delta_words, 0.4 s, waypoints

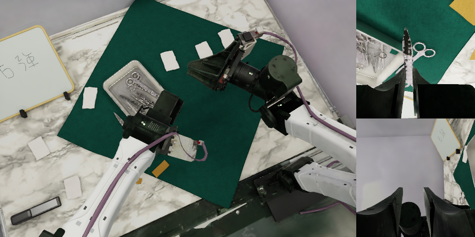R 40 525 249, -87 2 48, 1 100 -1, 34. L -88 688 104, 0 100 9, -25 9 -96, 13. Camera 774, 0 97 22, 100 0 0

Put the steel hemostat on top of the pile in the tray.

R right 0 open 1 L left 28 up 2 away 165 tipaway 8 cw 16 tipleft 1 close 13
